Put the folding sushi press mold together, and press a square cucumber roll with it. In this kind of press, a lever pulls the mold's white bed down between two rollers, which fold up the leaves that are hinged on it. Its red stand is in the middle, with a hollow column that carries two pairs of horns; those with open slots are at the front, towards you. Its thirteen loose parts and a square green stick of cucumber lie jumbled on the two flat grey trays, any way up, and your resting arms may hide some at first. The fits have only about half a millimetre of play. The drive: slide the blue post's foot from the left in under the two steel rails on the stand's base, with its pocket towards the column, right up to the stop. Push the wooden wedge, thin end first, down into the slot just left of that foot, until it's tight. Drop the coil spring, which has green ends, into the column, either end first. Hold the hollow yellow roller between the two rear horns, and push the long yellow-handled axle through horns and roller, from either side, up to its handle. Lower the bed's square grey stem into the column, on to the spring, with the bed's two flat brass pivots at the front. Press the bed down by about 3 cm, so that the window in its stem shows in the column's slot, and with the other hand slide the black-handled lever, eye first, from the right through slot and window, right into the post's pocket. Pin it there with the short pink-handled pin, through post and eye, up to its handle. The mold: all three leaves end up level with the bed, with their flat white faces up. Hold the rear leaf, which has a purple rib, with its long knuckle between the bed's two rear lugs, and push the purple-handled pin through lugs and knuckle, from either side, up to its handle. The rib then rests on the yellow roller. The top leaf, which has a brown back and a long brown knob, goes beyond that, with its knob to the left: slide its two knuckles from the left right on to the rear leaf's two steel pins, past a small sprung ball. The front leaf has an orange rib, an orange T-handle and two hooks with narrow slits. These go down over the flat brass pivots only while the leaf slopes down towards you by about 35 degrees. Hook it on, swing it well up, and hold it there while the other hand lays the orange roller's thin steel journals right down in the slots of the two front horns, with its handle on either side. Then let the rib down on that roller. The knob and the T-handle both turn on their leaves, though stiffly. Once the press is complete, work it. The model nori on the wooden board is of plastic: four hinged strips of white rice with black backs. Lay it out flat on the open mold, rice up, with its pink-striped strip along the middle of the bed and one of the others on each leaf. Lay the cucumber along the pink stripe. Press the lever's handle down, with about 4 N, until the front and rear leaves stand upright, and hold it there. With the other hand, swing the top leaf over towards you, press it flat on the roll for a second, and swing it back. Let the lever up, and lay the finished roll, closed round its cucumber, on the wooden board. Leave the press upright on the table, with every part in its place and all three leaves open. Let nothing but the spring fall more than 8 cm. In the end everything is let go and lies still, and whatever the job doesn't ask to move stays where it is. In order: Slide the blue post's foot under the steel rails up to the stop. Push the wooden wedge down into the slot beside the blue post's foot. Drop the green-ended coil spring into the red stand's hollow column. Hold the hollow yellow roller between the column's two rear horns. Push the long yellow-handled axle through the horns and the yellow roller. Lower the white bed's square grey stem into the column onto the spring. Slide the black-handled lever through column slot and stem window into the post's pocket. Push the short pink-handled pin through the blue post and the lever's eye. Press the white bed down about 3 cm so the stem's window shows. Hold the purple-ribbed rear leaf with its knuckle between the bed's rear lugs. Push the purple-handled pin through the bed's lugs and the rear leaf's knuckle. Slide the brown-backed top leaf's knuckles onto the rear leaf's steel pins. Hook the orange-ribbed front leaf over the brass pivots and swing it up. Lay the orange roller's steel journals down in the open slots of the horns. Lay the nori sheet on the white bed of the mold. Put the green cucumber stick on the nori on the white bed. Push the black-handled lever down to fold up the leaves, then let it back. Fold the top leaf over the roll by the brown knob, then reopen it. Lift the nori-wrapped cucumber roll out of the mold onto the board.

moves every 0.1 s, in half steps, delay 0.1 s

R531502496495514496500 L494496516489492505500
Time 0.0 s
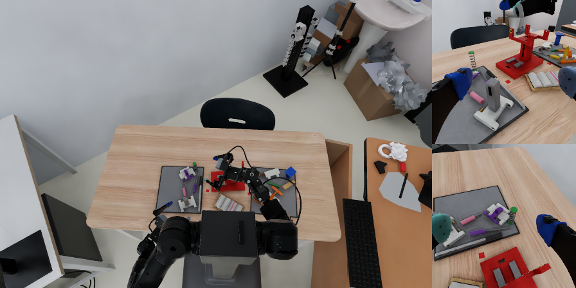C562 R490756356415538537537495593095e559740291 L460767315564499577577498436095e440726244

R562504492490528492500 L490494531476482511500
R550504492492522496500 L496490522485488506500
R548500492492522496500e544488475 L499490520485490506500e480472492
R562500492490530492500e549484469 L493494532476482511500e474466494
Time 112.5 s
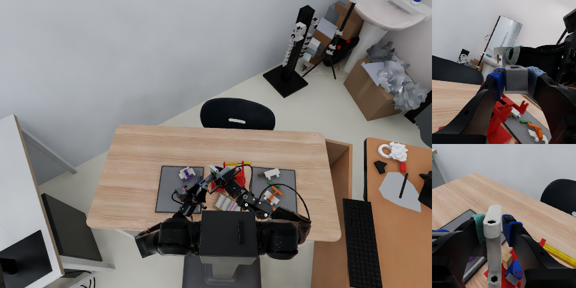C562 R495749354438520576578504563014e572735289 L486754341555458572557457430025e435736277

hold
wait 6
L490510485498500501500
L479522469
L473528450497506509500
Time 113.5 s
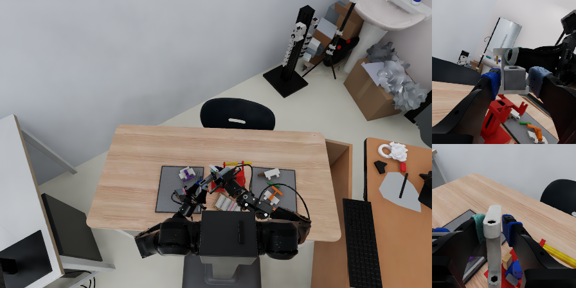C562 R495749354438519576578504563014e572735289 L485754340555456572557457430031e435735276

L475528442498508518500
R507492503508502487490 L485516450501512526500
R513484505519504475490 L498508458501516530500
R513478505523504470490 L502500474504518534540e471468486
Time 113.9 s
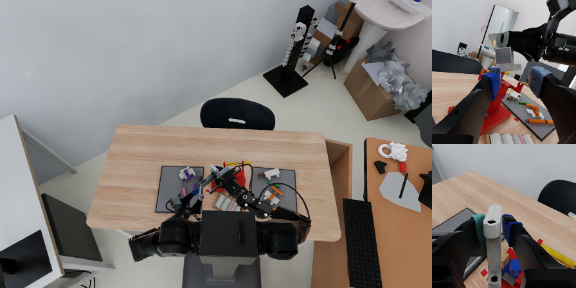C562 R495748354440520577579497562014e573734290 L481758330565464568558465426031e430731273

R512484504520502469490 L505500482504520534540e473468489
R511486502520502469490 L501496502505516533540
R514488503520504469490e500504493 L502496511504516534530
R512490504520502469490e495508486 L504496524504518534518
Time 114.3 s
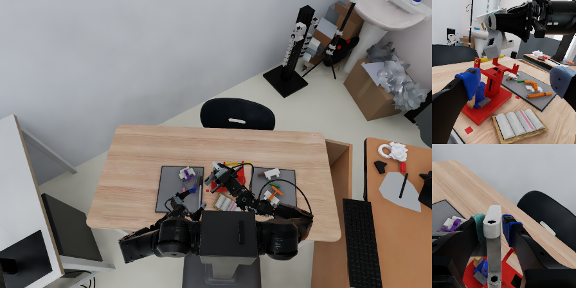C562 R498745355447521582576469557014e574732293 L482758327579481558554480419082e425725273

R514492503520504472490 L505492535507518532506
R511492502520504472490 L506492547507518532500
R511496502519504470490 L506494554505518533500
R513498505520504469490e497506492 L502492538505510521500
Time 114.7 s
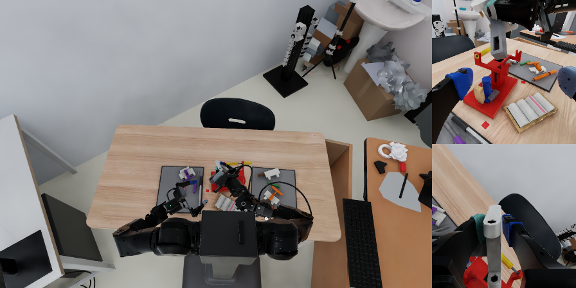C562 R501744356453520586567445549014e574733292 L483758334588500547547494412094e422720277

R516500506520504469490e497508488 L499494516505502507500
R518508505516506470490
R513506505519504470490
R511510505517504469490
